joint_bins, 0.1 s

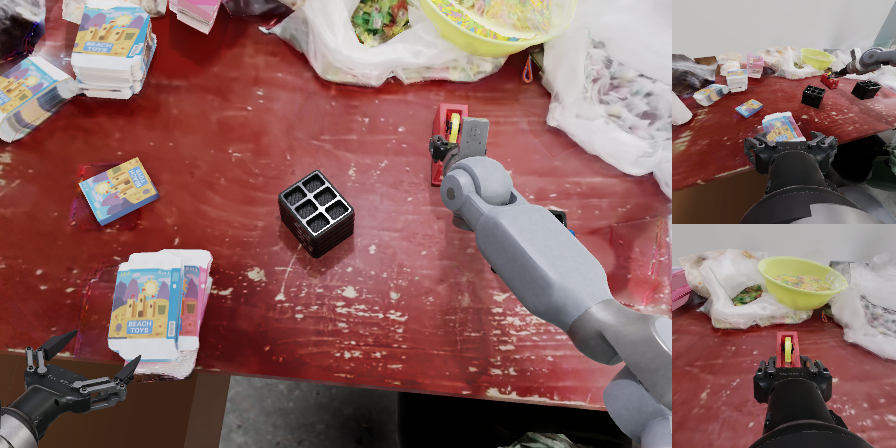R joints -15 71 -38 54 77 -21 32, 775 -156 53, 76 -1 -65, 0 -100 1, 52. L joints 130 -71 -73 -135 -29 31 31, 293 343 181, 77 -22 -60, -26 -97 2, 102. Camera 101 5 1010, 44 4 -90, 10 -100 0

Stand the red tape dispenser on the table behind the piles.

128 129 128 126 128 129 127 100 128 128 128 128 128 128 128 255
